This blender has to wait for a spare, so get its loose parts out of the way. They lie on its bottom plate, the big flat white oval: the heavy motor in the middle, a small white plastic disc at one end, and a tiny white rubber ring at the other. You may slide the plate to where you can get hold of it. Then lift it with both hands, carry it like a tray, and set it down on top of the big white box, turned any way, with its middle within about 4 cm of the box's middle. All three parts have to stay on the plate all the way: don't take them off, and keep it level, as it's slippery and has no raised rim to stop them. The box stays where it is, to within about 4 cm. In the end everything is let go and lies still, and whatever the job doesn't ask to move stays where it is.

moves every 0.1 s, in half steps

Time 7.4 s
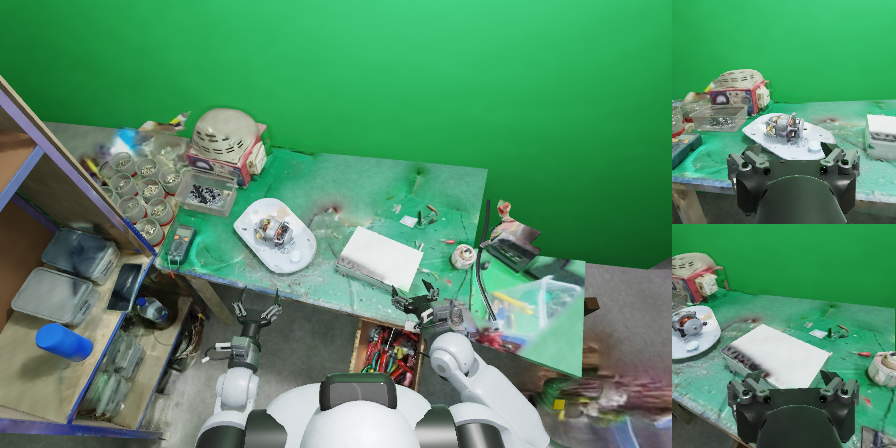C561 R557784361485557581598501517090e628750232 L452786360509528596599501490090e438763197

R486500507500498498460 L497500510500500500460
R471502512500496498460 L493500520500500500460
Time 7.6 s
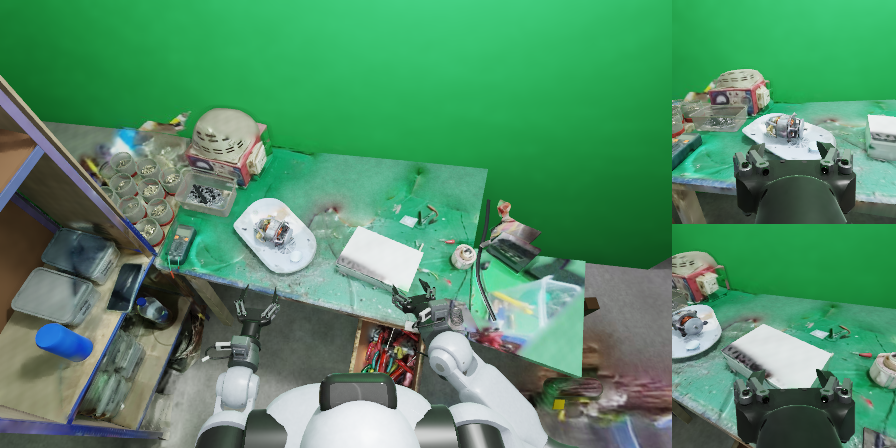C561 R555784362485557581598501518069e627751235 L452786361509528596599501490069e437763199

R451502521500492496460e505514568 L486498535500500500460e453516539
R440504528498488494470e504516588 L483498545498502502460e443518552
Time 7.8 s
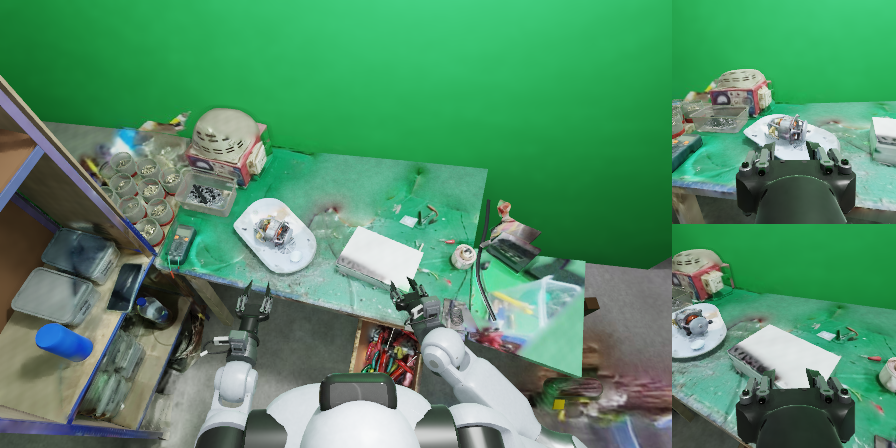C561 R550784364483558580598499521043e627754241 L450786365509528595599501490041e434765202

R434502531500486494482 L485498551498502504463
R457502519500492498492 L490498533500500500477
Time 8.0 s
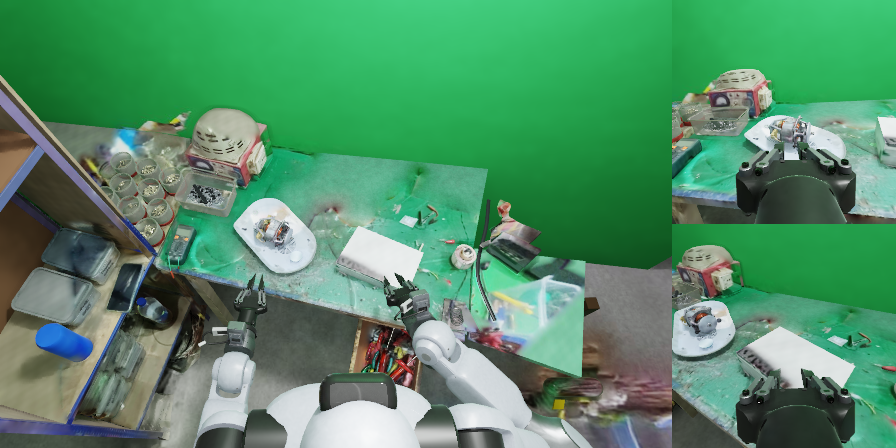C561 R544785367481558579597498526031e625756249 L449786369510529595599502490016e431767207

R457504521500492496500e498506562 L490500535500500500491e474512538
R446506530497490492500e498502588 L485502545496502502500e465516552
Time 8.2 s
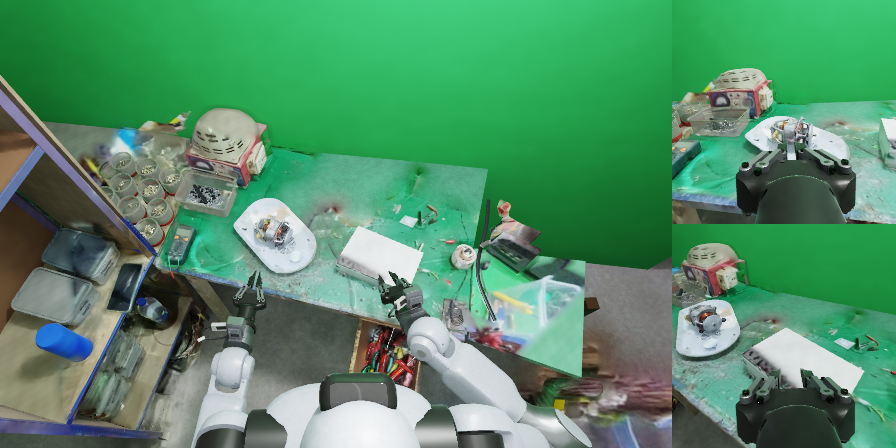C561 R539785369479559578596496528030e624758255 L448786373510530595599502489011e429769211

R436504534499486492500 L486498555
R459502523500490496500 L490496537
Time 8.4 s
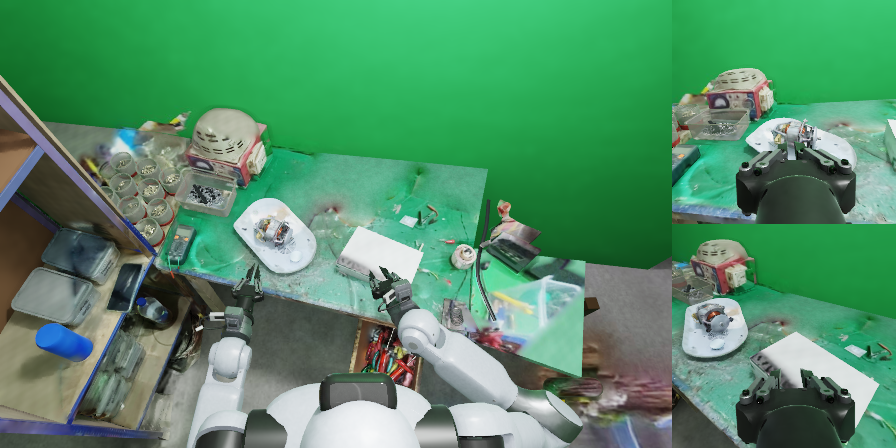C561 R533785372477560577594494532030e623758264 L446786378510530595599502489010e427771217

R461504523498490496500e503484568 L491500539498500500500
R448506532497488492500e498476594 L489504551494502500500
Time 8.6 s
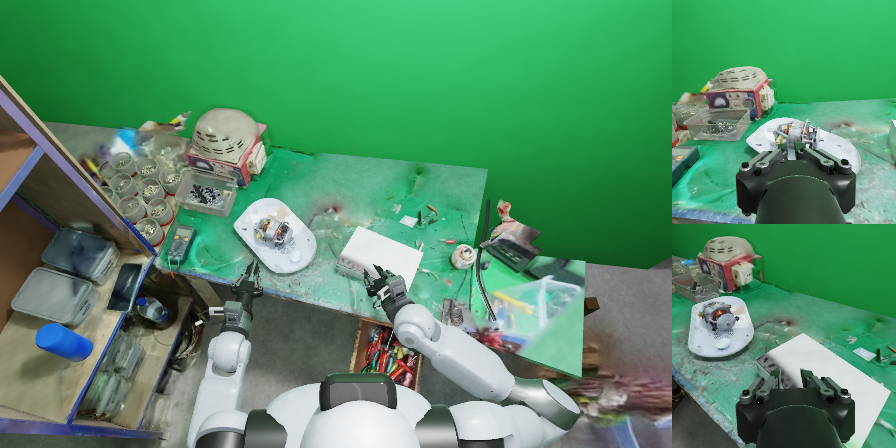C561 R529786374475561575593493536030e623757271 L445786382510532594599502488010e426772221

R443504540499486490500 L486498563496502502500e471514572
R462502525500490494500 L491498541e473504546
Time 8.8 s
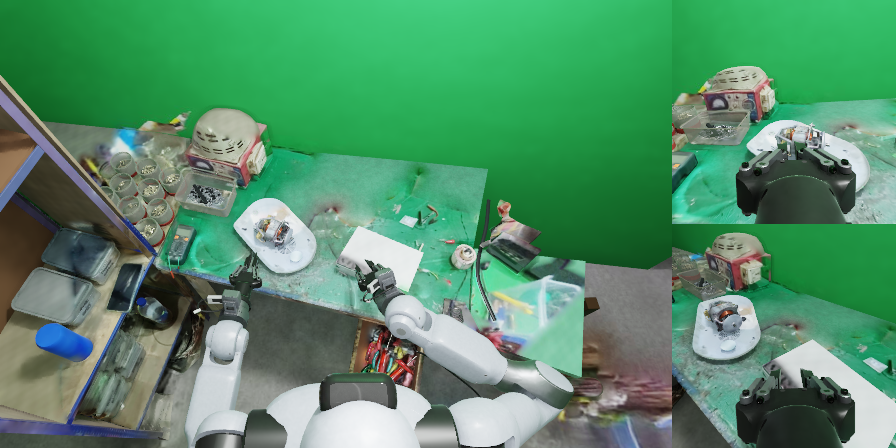C561 R523786378474562574591491540030e622755280 L444786387511533594599503488010e423774228

R466504526500490494500 L495502540496500502500
R450508535499486492500e490464583 L494506557492502503500
